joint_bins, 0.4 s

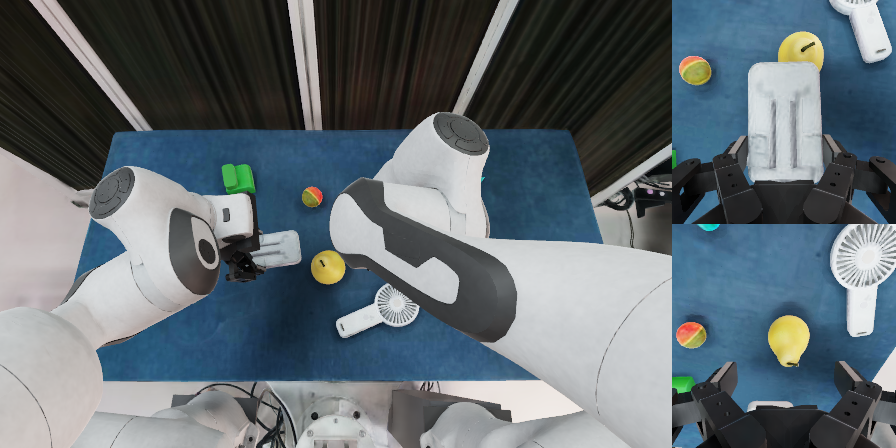R joints 28 -14 -1 -154 29 141 36, 346 -16 178, -7 32 -95, -97 -24 -1, 85. L joints -3 -26 -6 -171 -39 147 59, 325 171 144, 9 -32 -94, -98 -19 -2, 63. Camera 112 7 857, 36 2 -93, 4 -100 -1

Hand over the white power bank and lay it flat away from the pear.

129 130 132 126 129 135 138 255 152 132 139 127 136 121 161 70
